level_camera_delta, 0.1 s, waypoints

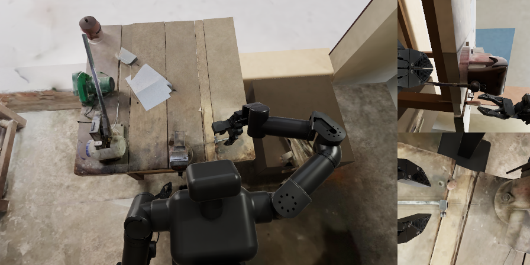R 125 1162 390, -25 97 -8, -32 0 95, 50. L -162 1269 166, 44 5 90, 90 0 -44, 0. Camera 1260, -1 94 34, 100 1 0

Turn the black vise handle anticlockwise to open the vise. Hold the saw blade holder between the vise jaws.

R501500501500500500499 L500500500500500500500
